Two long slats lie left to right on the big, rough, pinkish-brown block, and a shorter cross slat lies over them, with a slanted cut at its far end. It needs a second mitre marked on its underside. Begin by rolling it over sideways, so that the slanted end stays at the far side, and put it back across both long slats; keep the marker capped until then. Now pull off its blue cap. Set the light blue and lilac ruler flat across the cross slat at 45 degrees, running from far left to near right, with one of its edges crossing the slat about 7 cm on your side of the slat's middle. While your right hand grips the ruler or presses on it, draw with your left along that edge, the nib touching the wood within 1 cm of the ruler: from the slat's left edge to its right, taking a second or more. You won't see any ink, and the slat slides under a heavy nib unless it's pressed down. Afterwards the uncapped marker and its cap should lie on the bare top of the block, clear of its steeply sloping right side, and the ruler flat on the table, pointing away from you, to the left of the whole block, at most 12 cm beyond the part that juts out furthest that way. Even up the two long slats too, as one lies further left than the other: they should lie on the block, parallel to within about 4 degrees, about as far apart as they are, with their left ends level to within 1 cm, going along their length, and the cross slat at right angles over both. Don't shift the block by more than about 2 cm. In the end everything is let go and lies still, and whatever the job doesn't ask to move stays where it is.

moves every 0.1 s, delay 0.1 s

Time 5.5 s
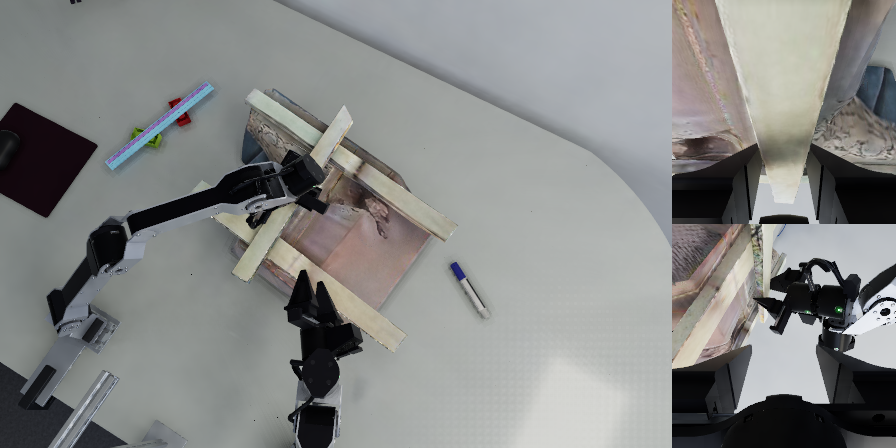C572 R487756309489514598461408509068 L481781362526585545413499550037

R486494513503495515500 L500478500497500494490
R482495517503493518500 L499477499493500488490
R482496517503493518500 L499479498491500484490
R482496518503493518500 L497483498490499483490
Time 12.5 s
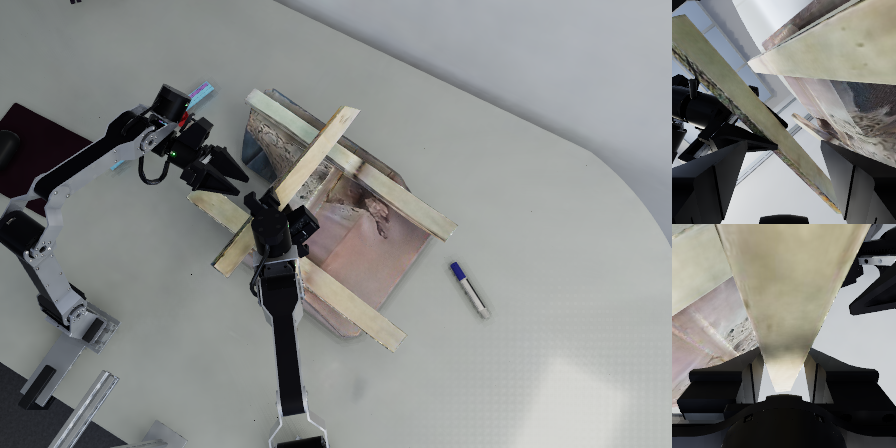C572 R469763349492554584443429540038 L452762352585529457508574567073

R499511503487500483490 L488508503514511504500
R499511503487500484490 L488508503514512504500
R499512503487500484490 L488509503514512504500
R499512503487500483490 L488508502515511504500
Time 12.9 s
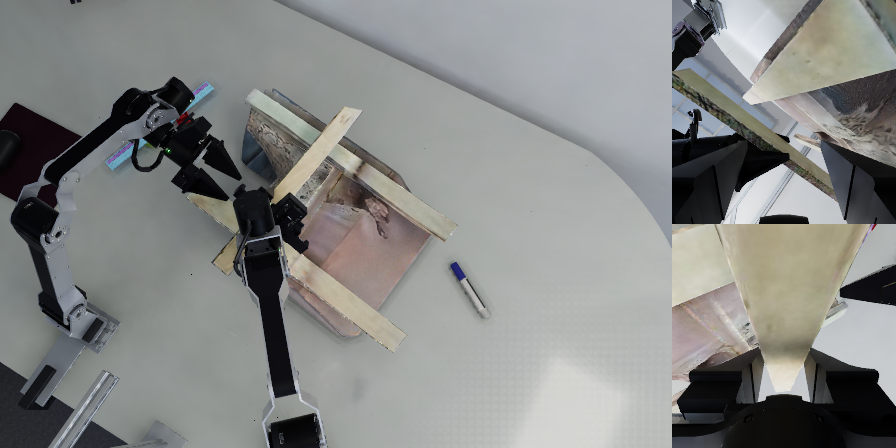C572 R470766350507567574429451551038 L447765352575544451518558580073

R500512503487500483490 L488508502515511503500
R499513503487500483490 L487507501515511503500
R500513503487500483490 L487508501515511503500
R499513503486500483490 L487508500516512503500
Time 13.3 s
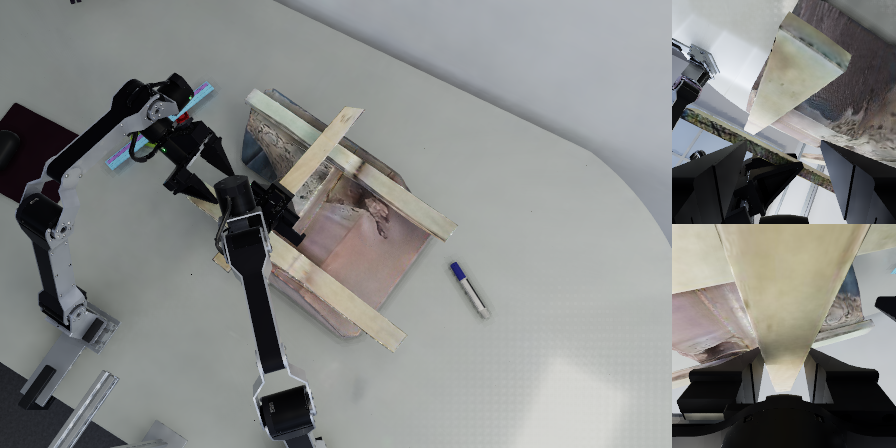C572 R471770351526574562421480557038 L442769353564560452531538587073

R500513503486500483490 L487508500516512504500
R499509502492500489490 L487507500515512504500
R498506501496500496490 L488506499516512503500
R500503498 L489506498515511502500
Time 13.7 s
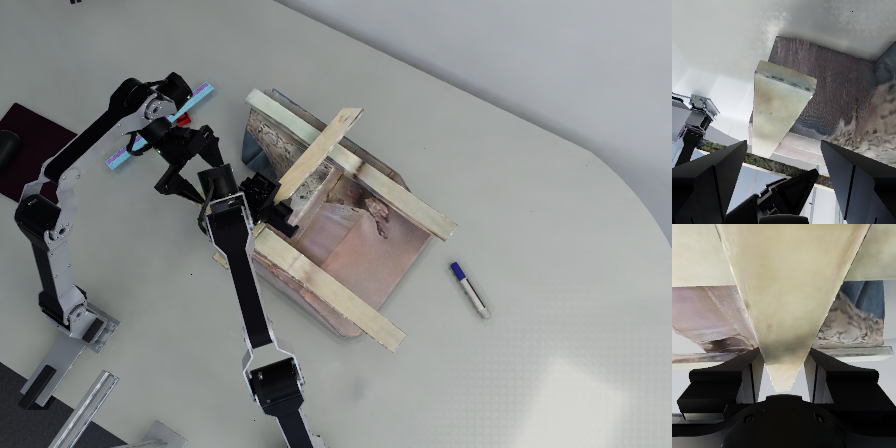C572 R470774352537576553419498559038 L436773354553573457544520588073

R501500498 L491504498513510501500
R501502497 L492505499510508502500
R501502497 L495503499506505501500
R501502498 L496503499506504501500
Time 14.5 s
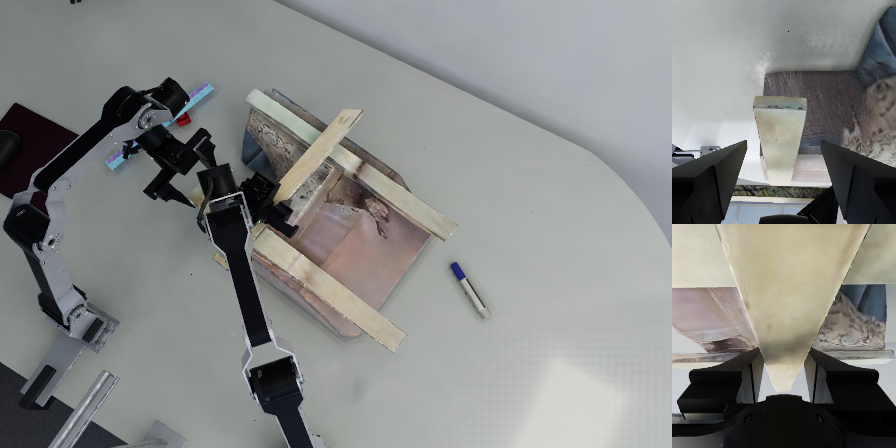C572 R471773352538576552419499559038 L431776354543585468559501581073

hold
hold
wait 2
L504508496
L508515493
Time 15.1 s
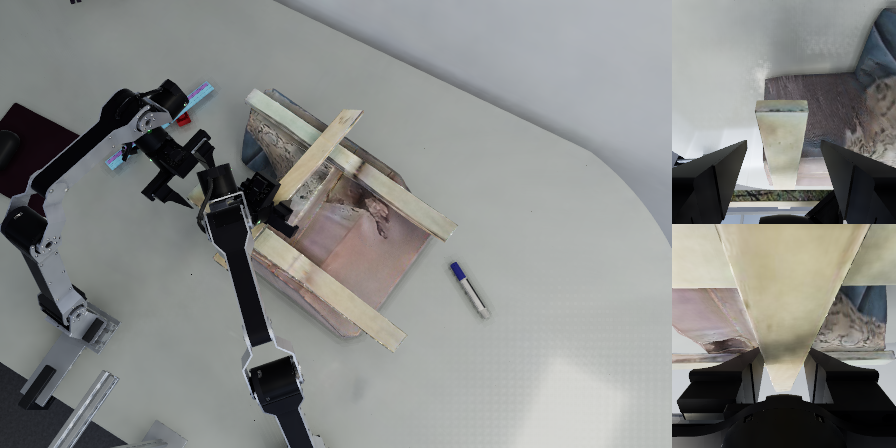C572 R471773352538576552419500559038 L431777354542585469560499580073

L509520491
L509521491
L505513493499500501460
L502506496499500501460
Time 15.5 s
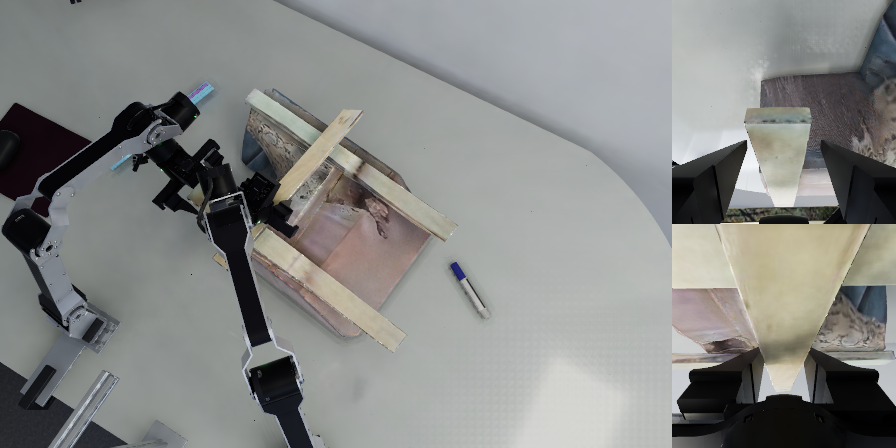C572 R471773352538576552419500559038 L435784351542585468561500580061

L500502499499500500469
L500501500500499500482
L500501500500499500482
L500501500500499500482
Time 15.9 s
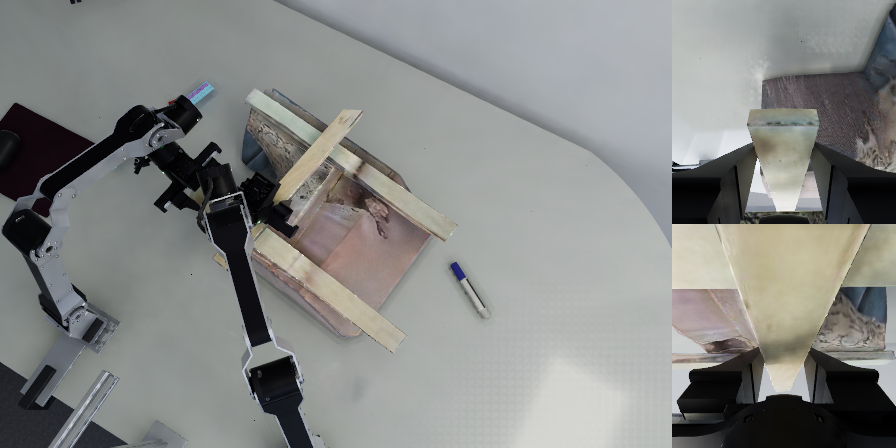C572 R471773352538576552419500559038 L435784351542585468561500580049

L494500506
L487500511
L482500514
L480501515
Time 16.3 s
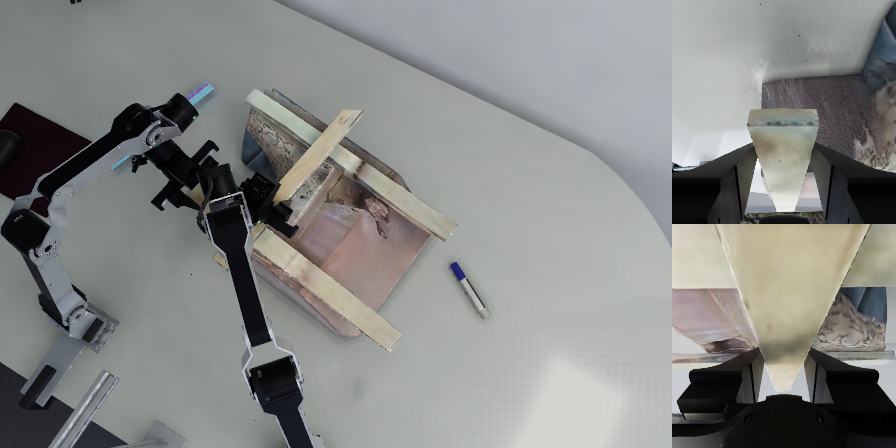C572 R471773352538576552419500559038 L433784353542585469561499579049

L480501514
L480501514
L487500510499499501522
L494500505499499501522
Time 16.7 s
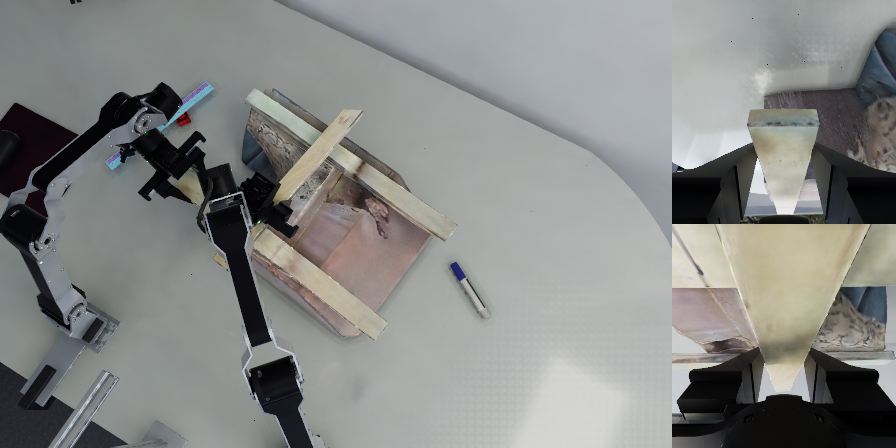C572 R471773352538576552419500559038 L426784357543585469560499580050

L498500501499500501517
hold
hold
hold
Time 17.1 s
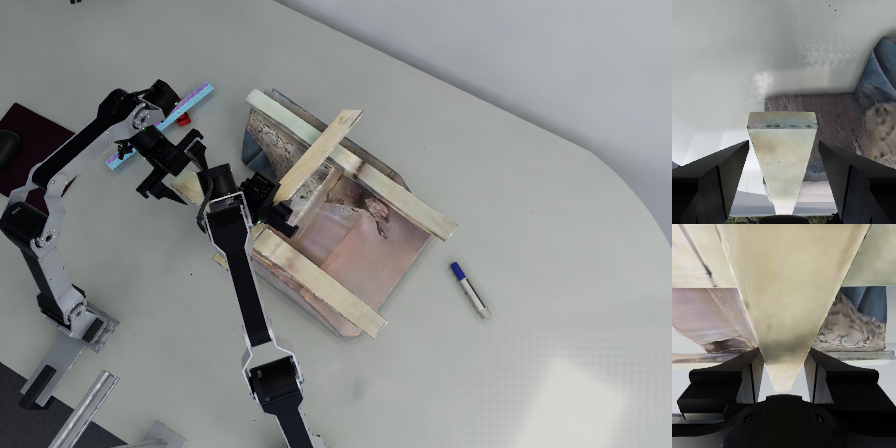C572 R471773352538576552419500559038 L425784358542585468560500580069

hold
L497489502
L495477504
L494470507
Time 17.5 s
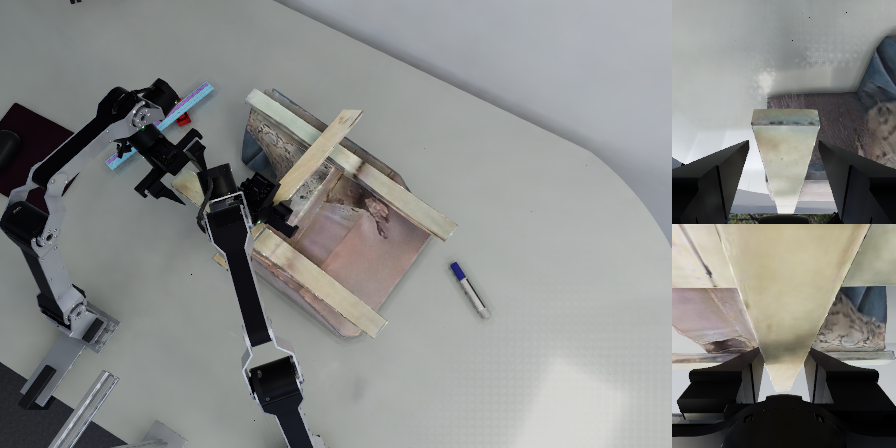C572 R471773352538576552419500559038 L424782358541585467561502580069

L494468508
L496480506
L499492504
hold
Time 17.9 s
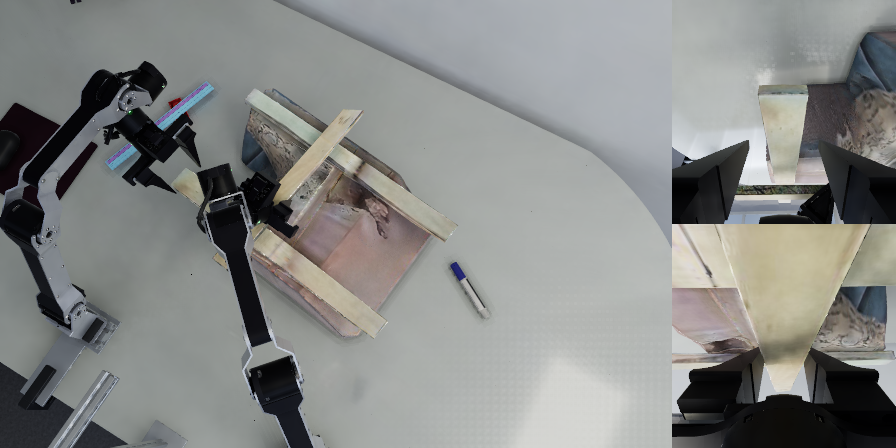C572 R471773352538576552419500559038 L423772360542585469560500580069

hold
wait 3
R500503500
R500506500500498500490
R500506500
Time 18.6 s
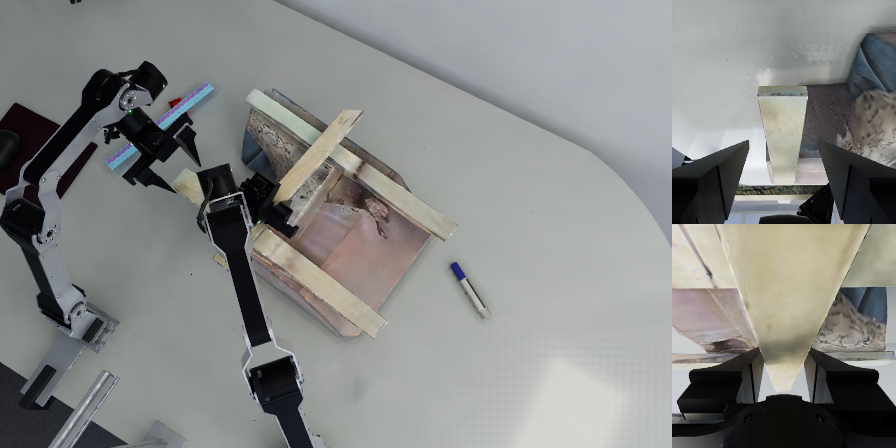C572 R471774352538576552419500559038 L423772360542585468560500580069

R500506500
R500504501
R499503501
R500504501
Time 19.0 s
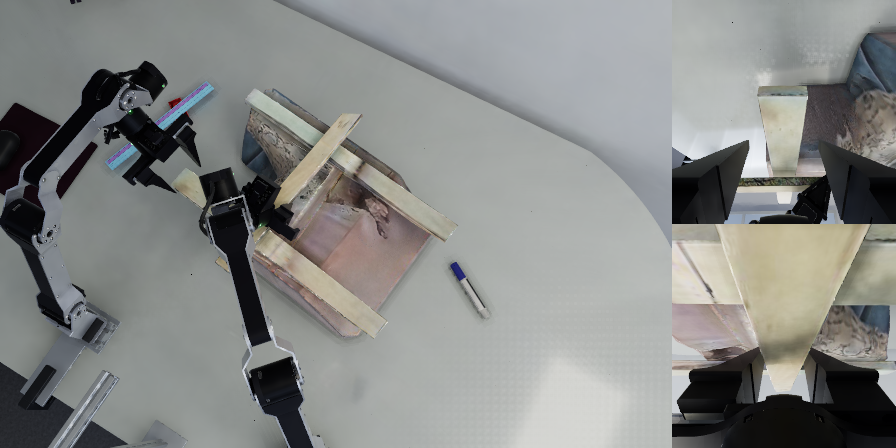C572 R471778351538577552419501558038 L422772360542585468560500580069

R500504501
R500504501
R500504501
R500505501
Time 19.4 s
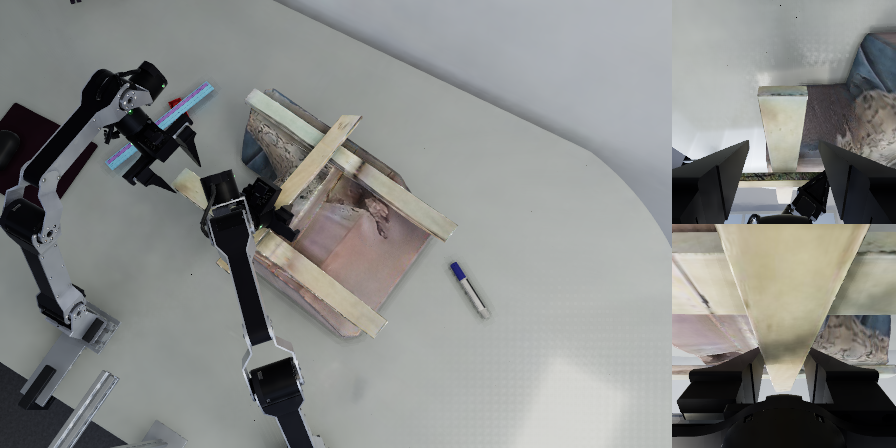C572 R471780352538576552419501558038 L422772360542585468560500580069

R500504501
R500506501
R500509501
R500508500
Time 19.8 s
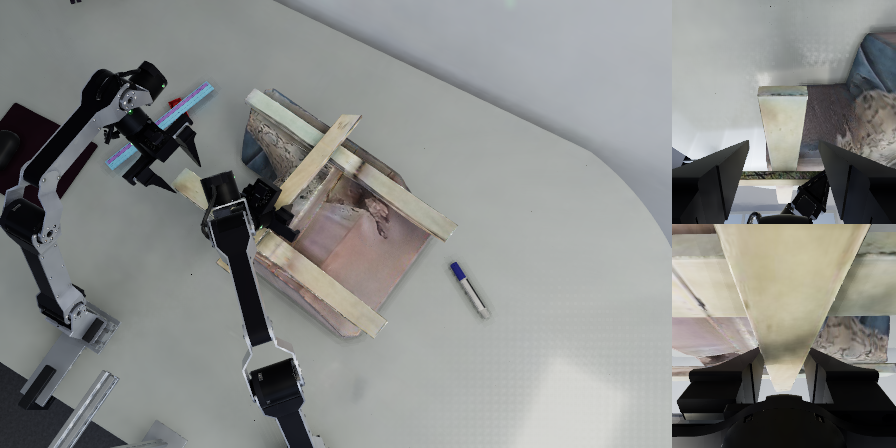C572 R471780352537575554419499558038 L422772360542585468560500580069

R500500500
R500500500500500500490
hold
hold
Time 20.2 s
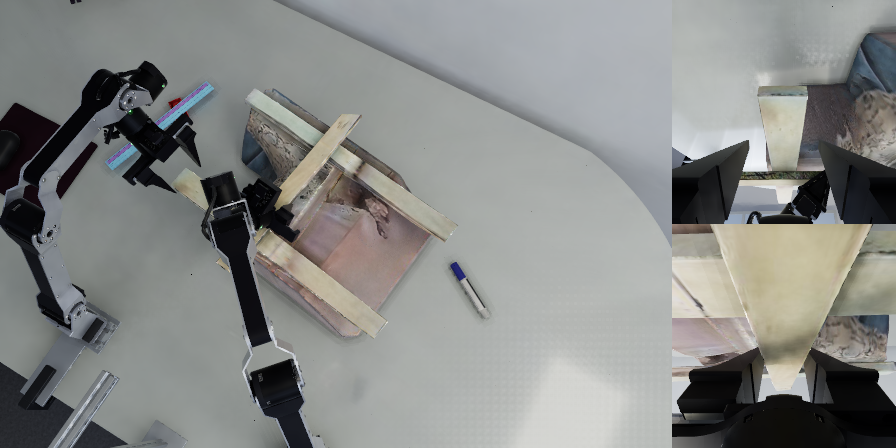C572 R471780352537575554419499558038 L422772360542585468560500580069

R500502500500500500521
R500502500500500500521
R500501500500500500516
hold
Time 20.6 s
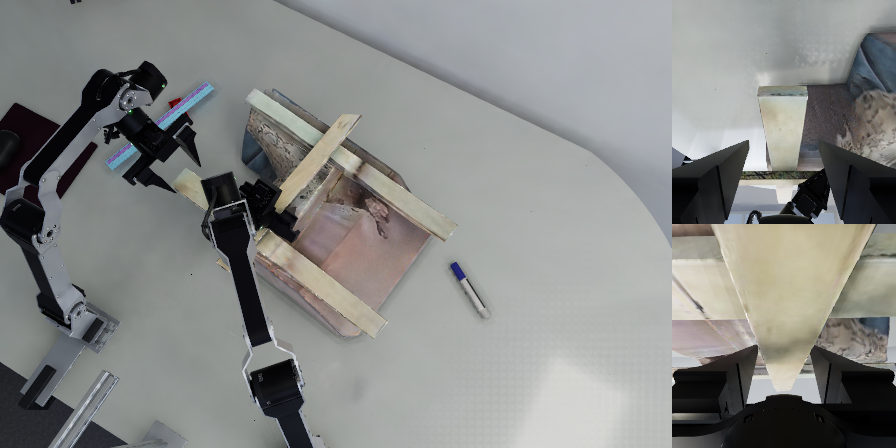C572 R471780352537575554419499558057 L422772360542585468560500580069

hold
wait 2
R498477497
R495454494
R495460497
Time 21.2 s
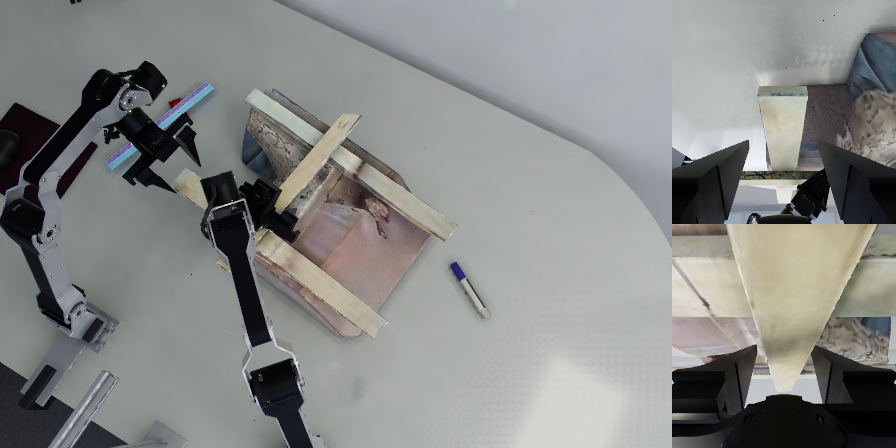C572 R471777351538576552418501558057 L422772360542585468560500580069

R496477501503500501500
R500495499
R500503498
R500502499
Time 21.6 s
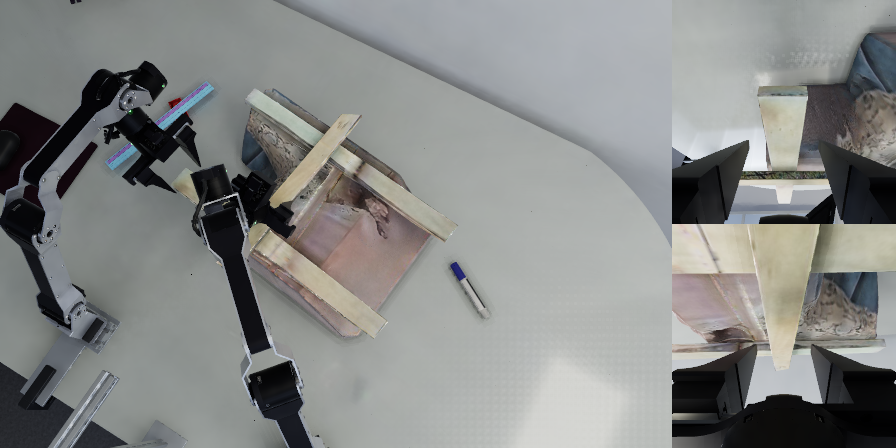C572 R469768351537575555418498558057 L422772360542585468560500580069

R500502499
hold
hold
hold
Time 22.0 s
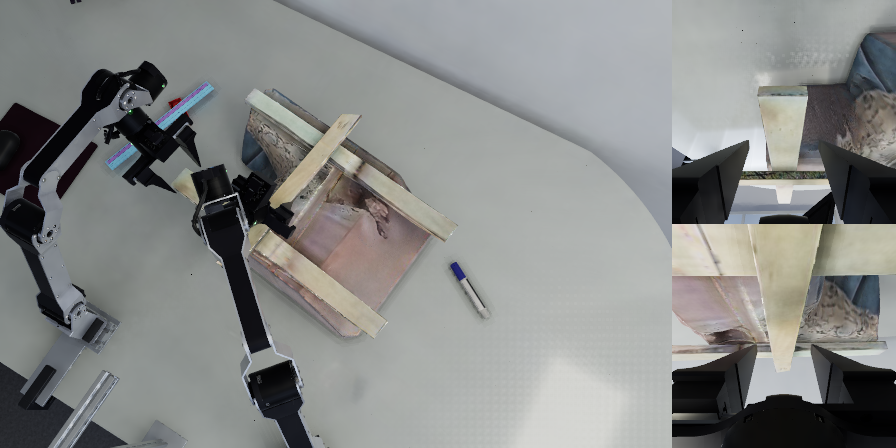C572 R470769351537575554419499558057 L422772360542585468560500580069

R512501491499495500485 L495502508500495500481
R524502483498491500485 L490503516500490500481
R534501476498491501491 L486504522501487500488
R527497484500496501500 L491503515501491499500
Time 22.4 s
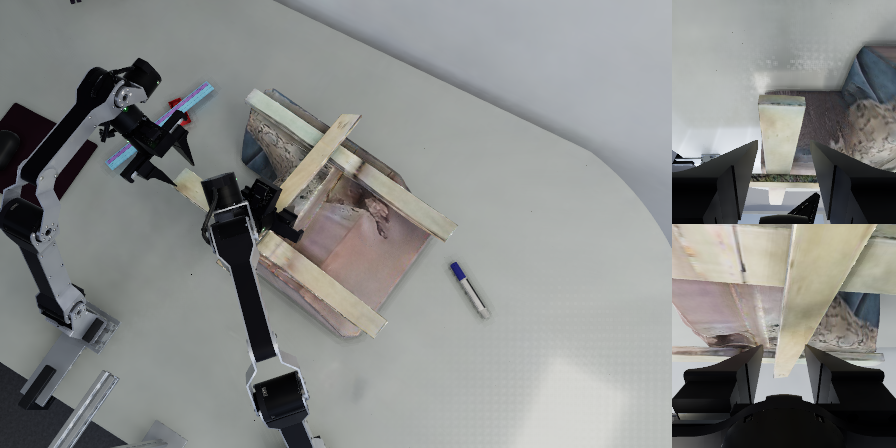C572 R475771346532577555413502549043 L419773365544585472551501586051

R525498484500495501500 L491503515501491500500
R526500482500491501500 L490503518501489500500
R534501476499491501500 L488503522501487500500
R526498484500496501500 L491503515501491500500
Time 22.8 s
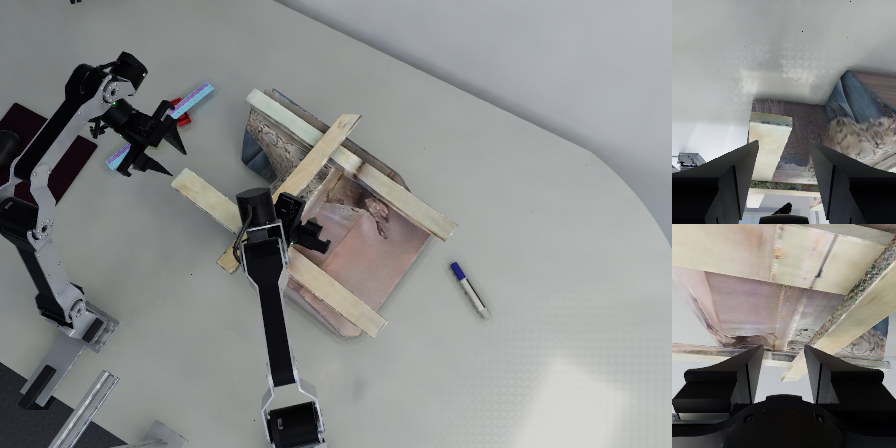C572 R485772340526578556408503539043 L415774371547585479539502592050

R524498485500495501500 L492504515501491499500
R526500483500491501500 L490505517501489500500
R535501477499491501500 L488505521501487500500
R526498484501496501500 L491503515501492500500
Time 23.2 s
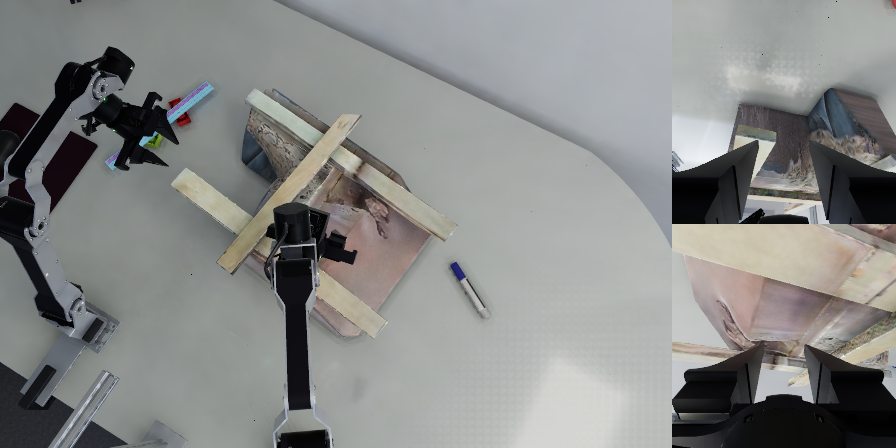C572 R495773333519580557404503528043 L411776377550586486525502597050

R524500487501495501500 L492505514501492500500
R527503486500491500500 L491508516501489500500
R537505482499491500500 L489510519501487500500
R526502487500495501500 L492508513500491500500
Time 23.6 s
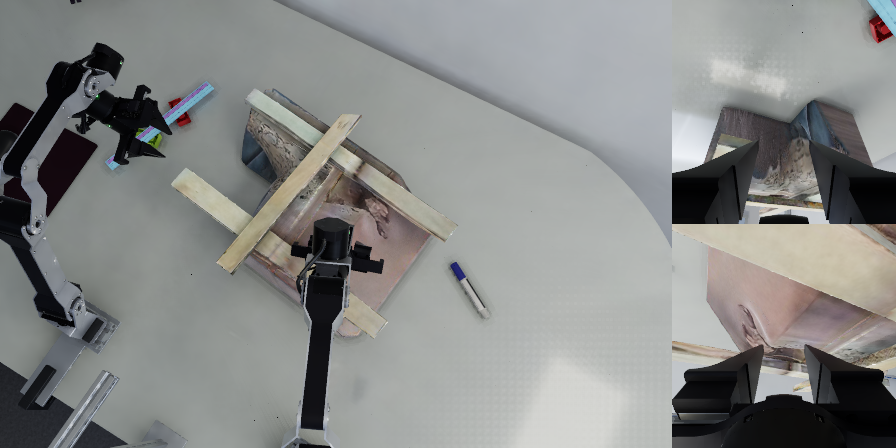C572 R505774328512581557401503516043 L408778382551586493511501599050

R525503490500495501500 L492509512500491500500
R528506491500491500500 L492511515501489500500
R539510488499492500500 L489514517501487500500
R527507491499496500500 L493510511501492500500
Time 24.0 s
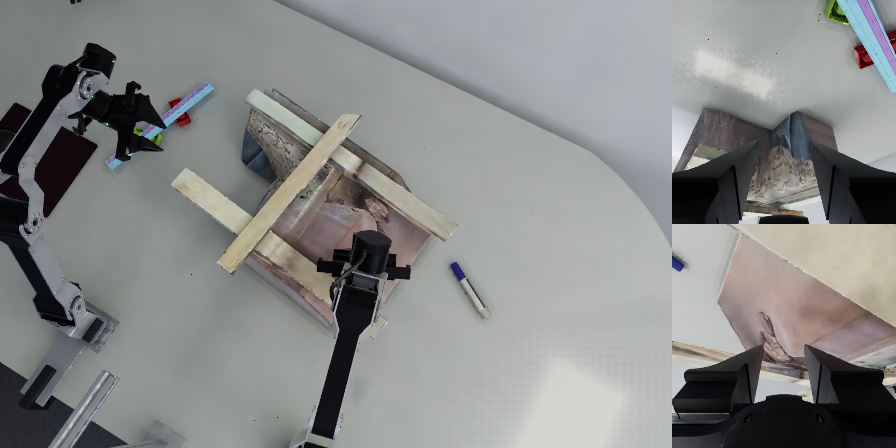C572 R516776324506582558400504505043 L404782387551586501496501600050

R526510494499495501500 L493511510501492500500
R528513495499490501500 L492514513501489500500
R539517493498492501500 L490517515500487501500
R527512495498496501500 L493512510500492500500
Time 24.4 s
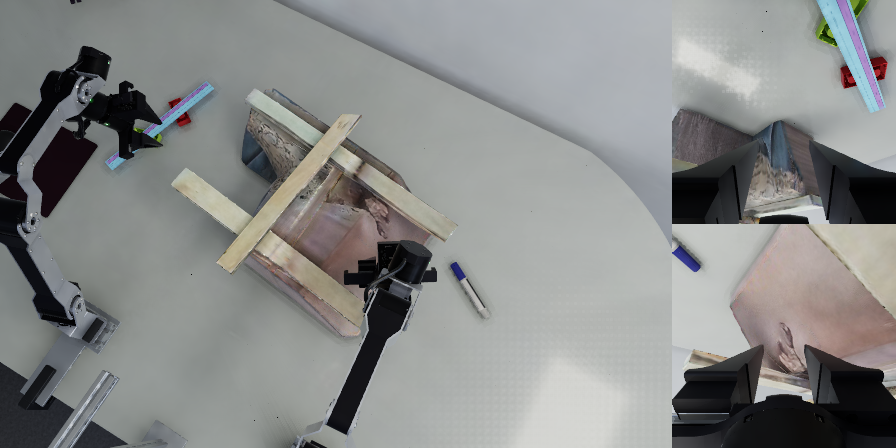C572 R524780322500583556400504494043 L402786391550586507484501599050

R525512498498495501500 L495513510501492500500
R528514499499491500500 L493516513501489500500
R537518498498491500500 L491520514500488500500
R526515497498495501500 L494514509500492500500
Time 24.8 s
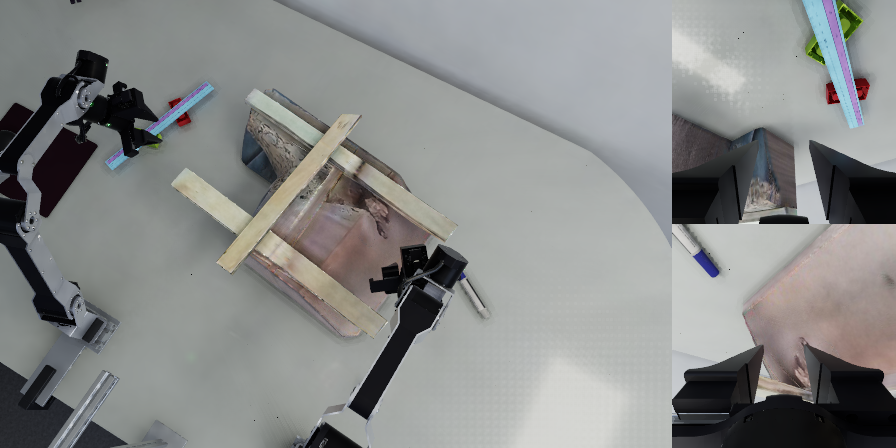C572 R535785322495584554402504483043 L399791396549586515471500596050

R525514498499495502500 L494515509500492501500
R528515498499492501500 L493517512500489500500
R537518498498492500500 L491519514501487500500
R526514498498495501500 L493515508500492500500
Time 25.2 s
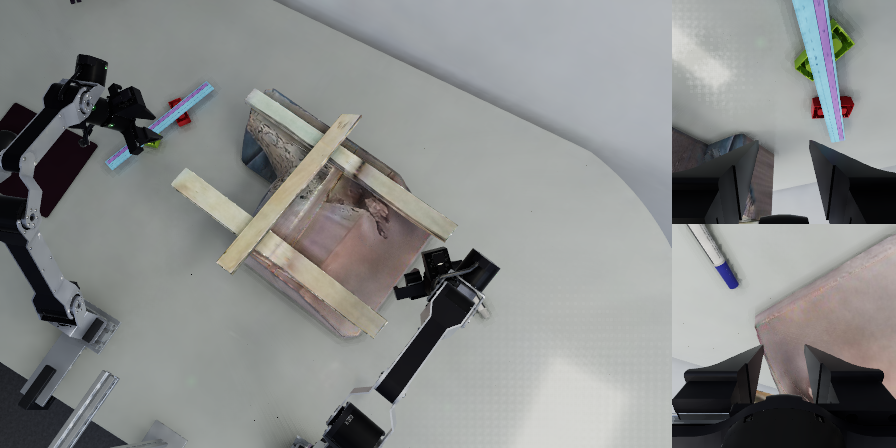C572 R545791321489585551404504473043 L396796400546586522457500590050

R525513499499495501500 L494515508500492500500
R529515499499492501500 L493516512500489500500
R534516500499491501500 L492519514500488501500
R527514498499495501500 L494516509500492501500
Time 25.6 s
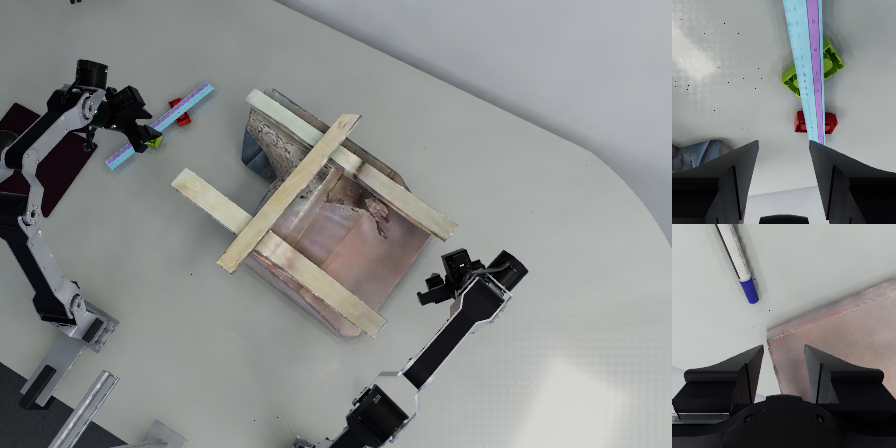C572 R556798320483587546408502461043 L393803405541587528443500582050

R522511499499496501500 L496513507500494500500
R519509499499495500500 L495510507500493500500
R519507501500495500500 L495510508501494500500
R517508499500497500500 L497509506501495500500
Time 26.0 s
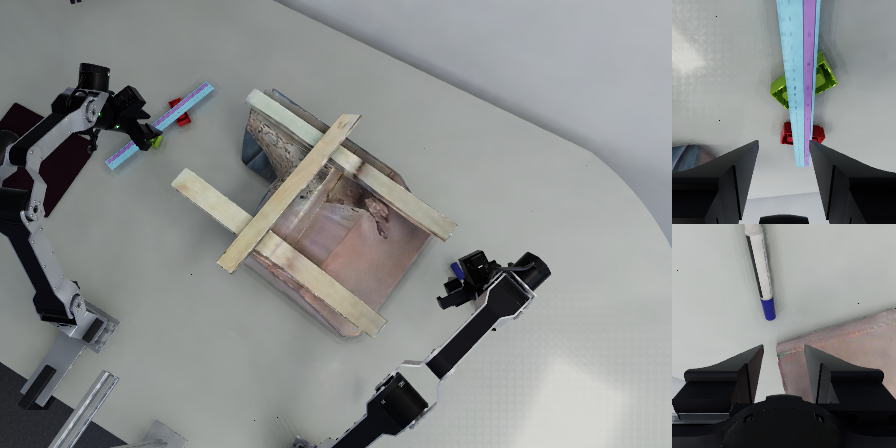C572 R562801320480588543411501455043 L391806407539587531437500578050

R514506500500498500500 L497508505500496500500
R511504500501498500500 L498506504500497500500
R510503500501498500500 L498505504501497500500
R509504499500498501500 L498504504501497500500
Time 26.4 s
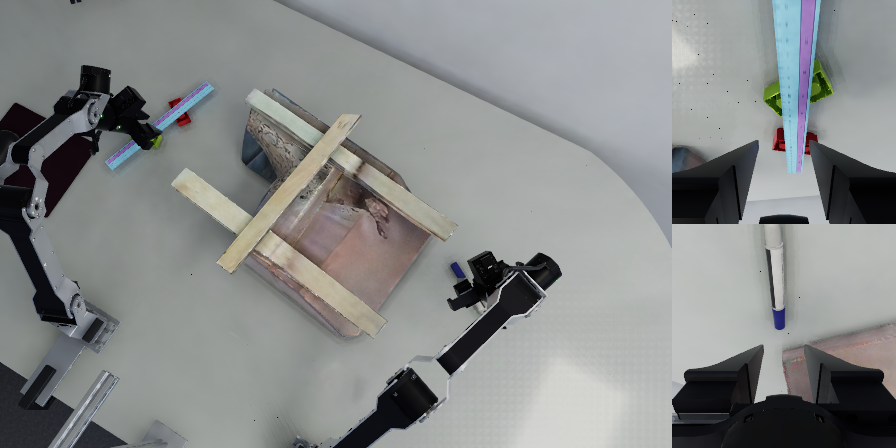C572 R566804320478588542412501452043 L390809408537587533433500574050

R509504499 L499504504
R509503499500498500500 L498504504500497500500
R507501499 L499503504
R505500500 L500501503
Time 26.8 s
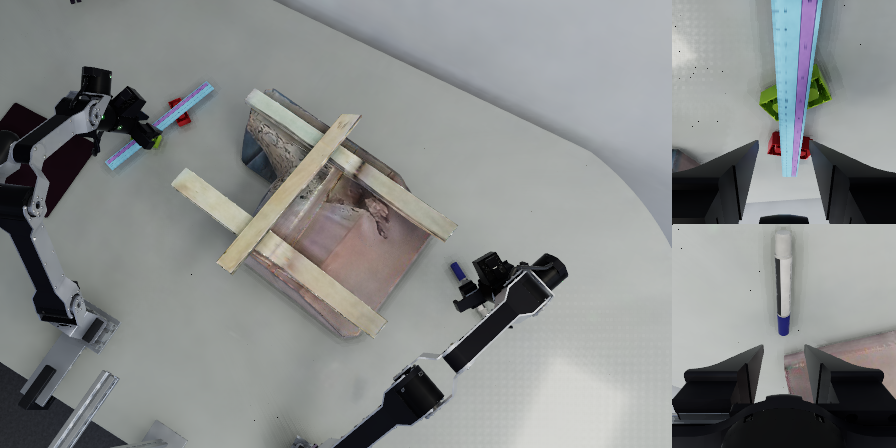C572 R569805320476588540414500449043 L389810409536587534430500572050

R503499500
R502499499
R502499499
R502500499
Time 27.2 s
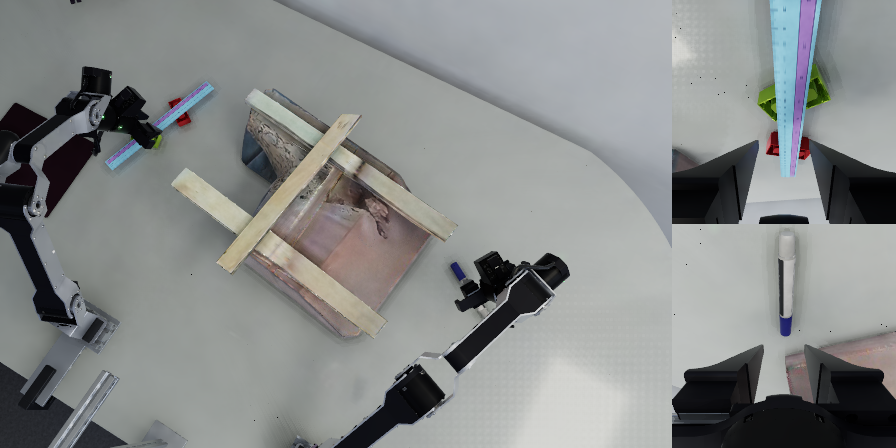C572 R569805320476588540414500449043 L389811409535587534430500571050

hold
hold
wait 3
L503508503
L506516506
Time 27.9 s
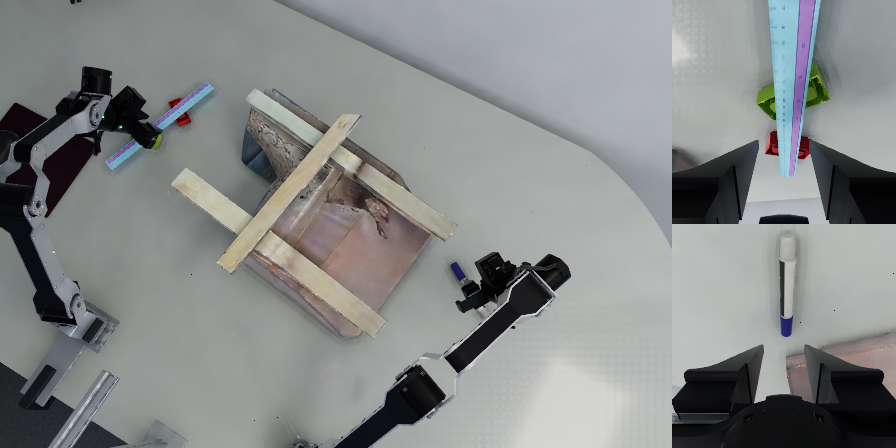C572 R570805320477588541414500449043 L389811410535587535430500571050

L508522507
L510523507
L507514505500501500462
L504505501500501500462
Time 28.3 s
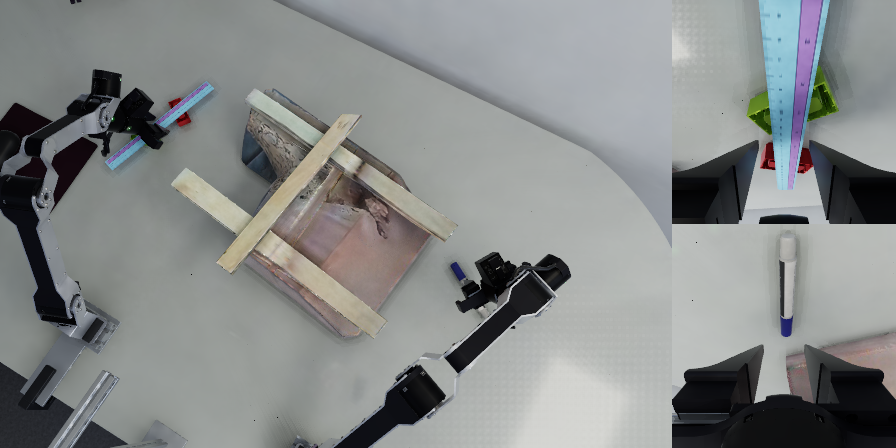C572 R570805320476588541414500449043 L391818412535587535430500571044

L501500500500500500475
L501498500501500500485
L501498500501500500485
L501498501501501500485
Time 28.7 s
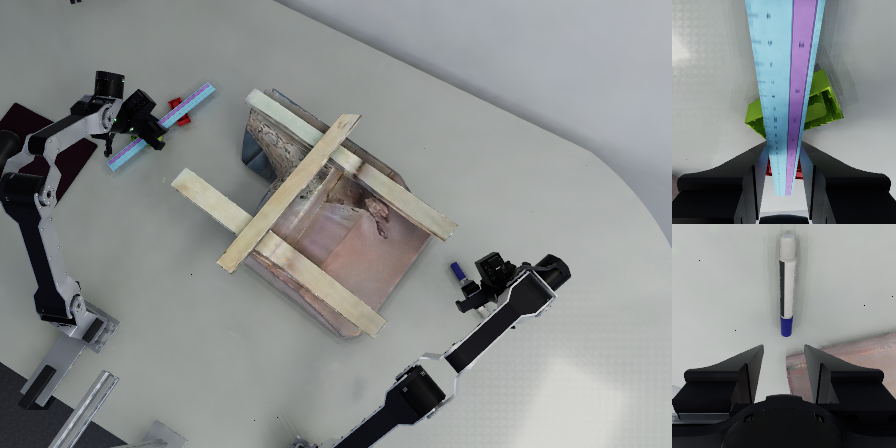C572 R570805320476588541414500449043 L392819413535587535429500571028

L502481498
L504465496
L512451488501499500490
L520446481502498500490
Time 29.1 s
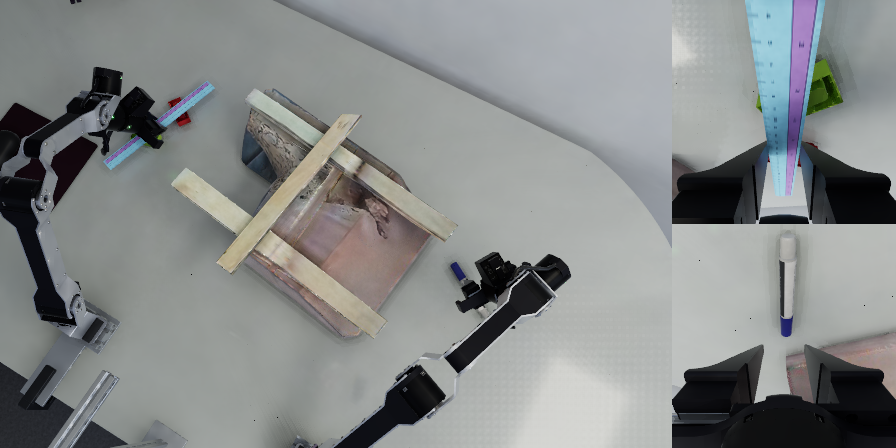C572 R570805320476588541414500449043 L393810411534587535429500570028

L525447473501498499490
L526449470
L528454470500499500490
L531456470501498500490
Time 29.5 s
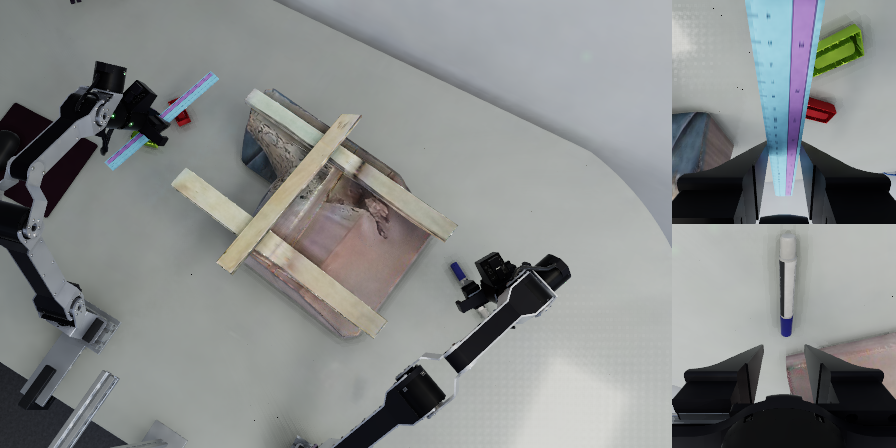C572 R570805320476588541414500449043 L403791401534587536426501567028

L533466473
L532473477501500500490
L530479479
L519488486
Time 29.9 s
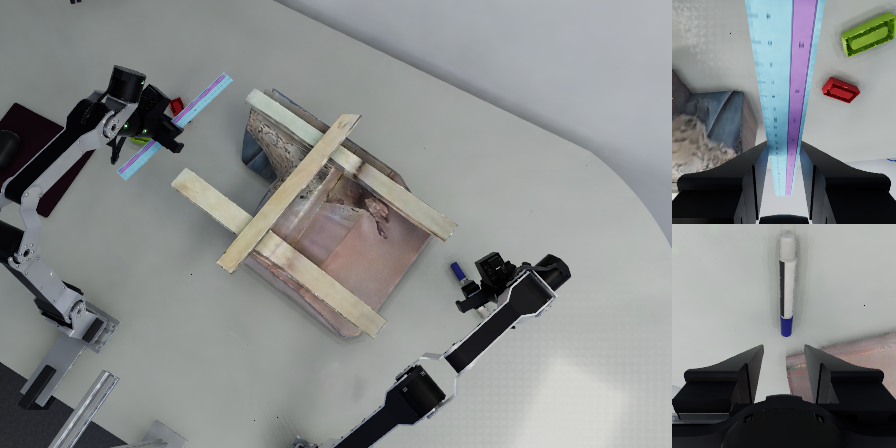C572 R570805320476588541414500449043 L415781392533587537424500565028

L521492487500500500490
L525493486500498500490
L534492481500499500490
L523494486
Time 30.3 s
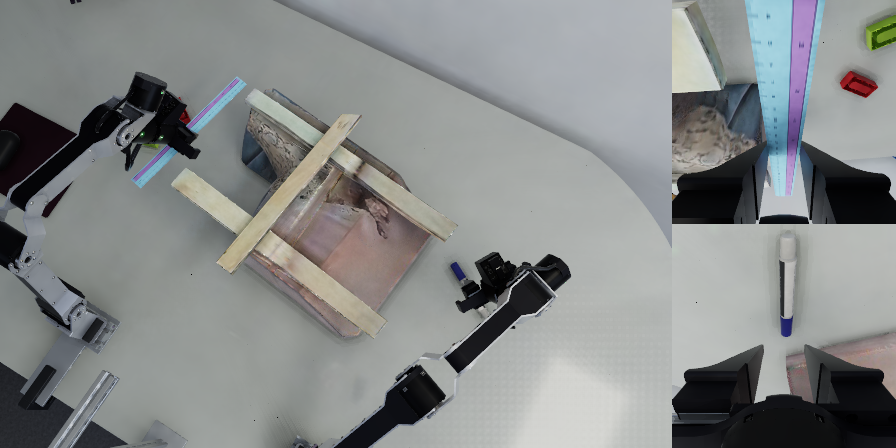C572 R570805320476588541414500449043 L422778388532587538423500564028

L523496487
L527498486499499501490
L536498483500500501490
L525500488
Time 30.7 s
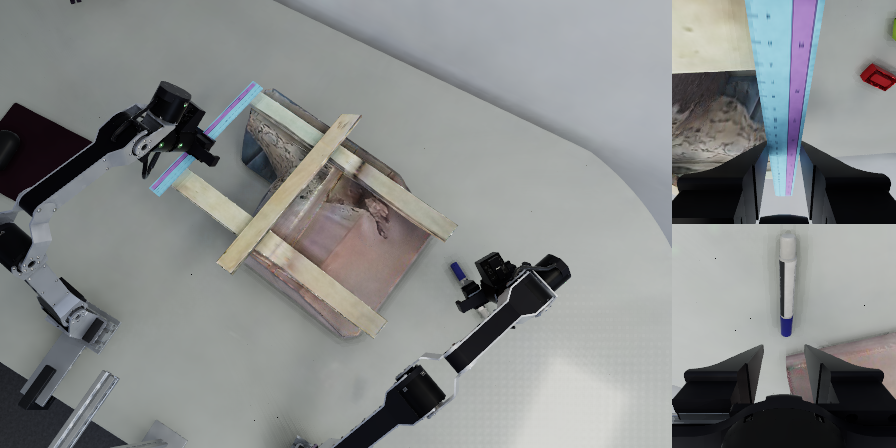C572 R570805320476588541414500449043 L435775383532586540422500562028

L523500488499500501490
L527499487
L536498483500499500490
L525500487
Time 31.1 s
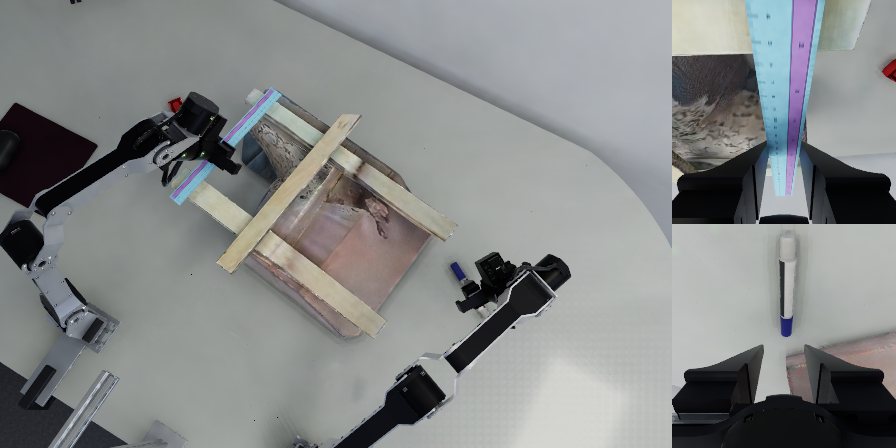C572 R570805320476588541414500449043 L443775379531586540421500561028

L523500487
L526500487
L531499485499499501490
L525500488
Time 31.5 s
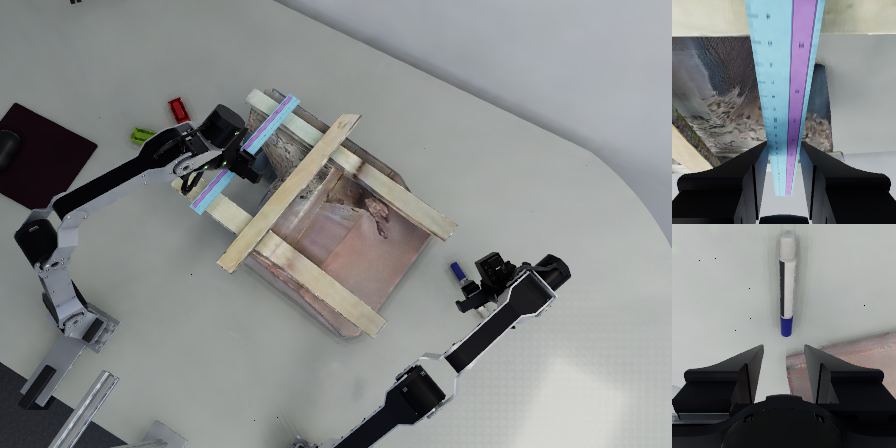C572 R570805320476588541414500449043 L453774374531586541420500560028

L519503491
L516506493
L513507494
L511507494
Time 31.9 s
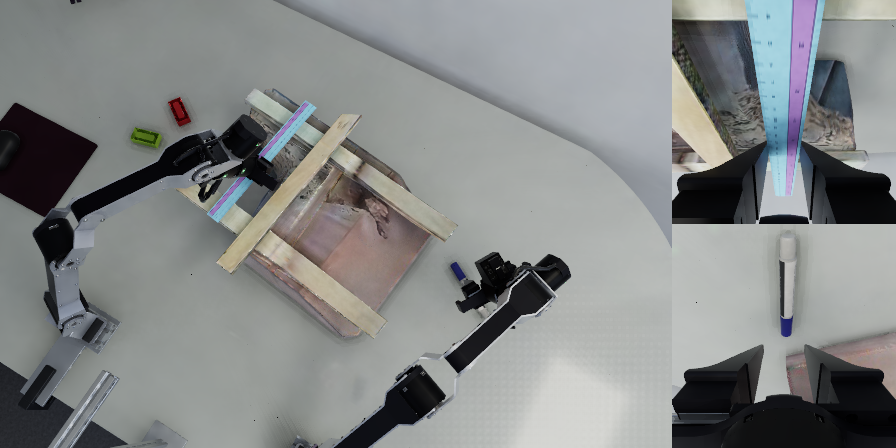C572 R570805320476588541414500449043 L461775371530586540420500560028

L507505496
L503506498
L500508499
L499509500
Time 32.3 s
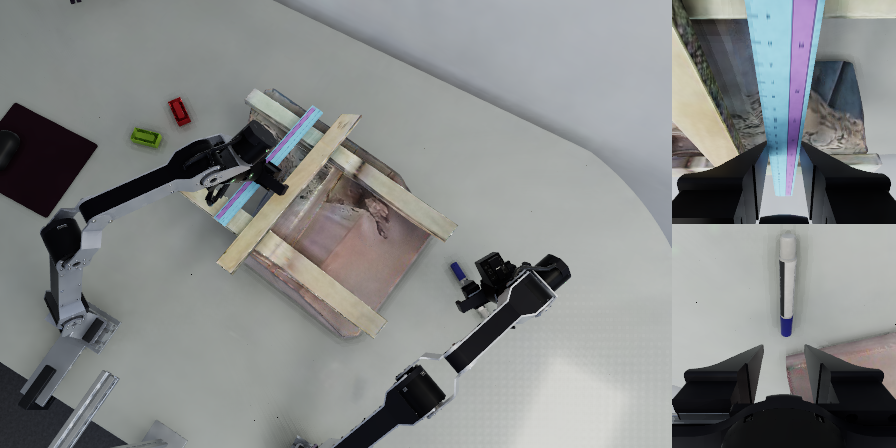C572 R570805320476588541414500449043 L463776370530586540420500560028

L499510500
L500510500
L499507500
L499504500
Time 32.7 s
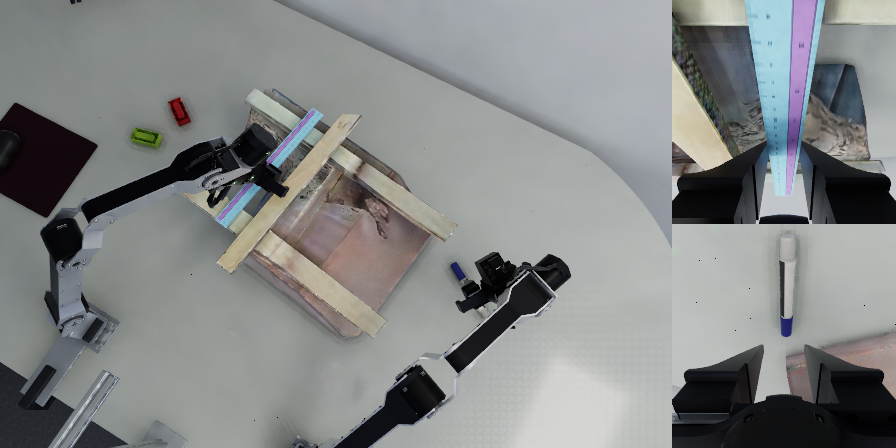C572 R570805320476588541414500449043 L463779370530587540420500560028

hold
hold
hold
R496512507 L500500500501499500516
